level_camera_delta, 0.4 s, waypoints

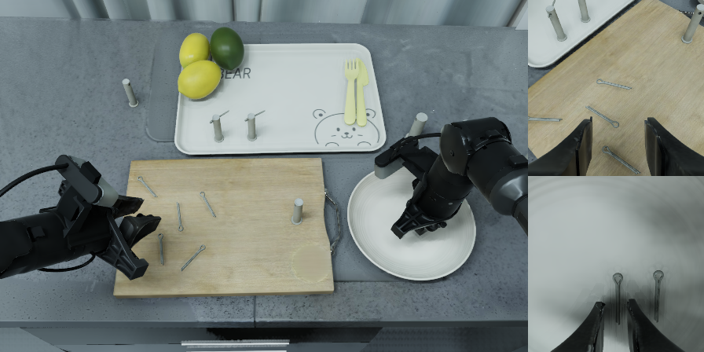R 242 683 321, 0 100 1, 79 0 61, 14. L -162 567 277, 53 66 52, 70 0 -72, 31. Camera 705, 0 86 51, 100 1 0

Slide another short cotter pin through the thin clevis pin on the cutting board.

R501506500500500500499 L500500500500500500501
